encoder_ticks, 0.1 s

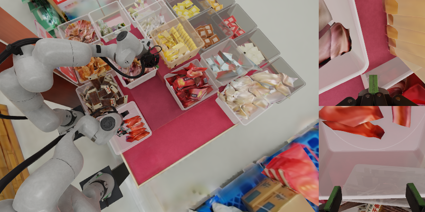R joints 24 3 21 -147 27 159 110, 337 85 95, 0 26 -97, -100 -4 -1, 91. L joints 21 28 -21 -104 -18 154 -60, 750 257 179, 42 -28 -87, 88 -10 46, 0. Camera 531 -180 1072, 9 19 -98, 86 -50 -2
2317,2080,2292,372,2356,3851,3296,91,2285,2371,1809,865,1844,3796,1369,0

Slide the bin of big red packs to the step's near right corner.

2287,2026,2276,354,2339,3830,3245,84,2285,2371,1809,865,1844,3796,1369,0
